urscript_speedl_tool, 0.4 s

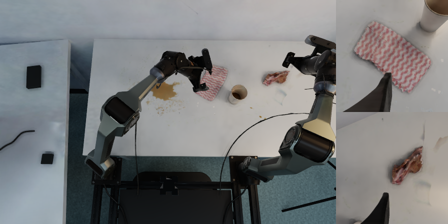R 512 725 408, 19 88 44, 92 0 -40, 100. L 154 802 395, 61 79 7, 15 -3 -99, 90. Camera 964, 1 96 30, 100 -1 0

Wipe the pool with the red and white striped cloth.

speedl(in_tool([0.000, 0.000, 0.000, 0.00, 0.00, 0.00]), a=5) # right
rq_move(0) # right
speedl(in_tool([-0.015, -0.079, 0.245, -0.18, 0.11, 0.23]), a=5) # left
rq_move(80) # left
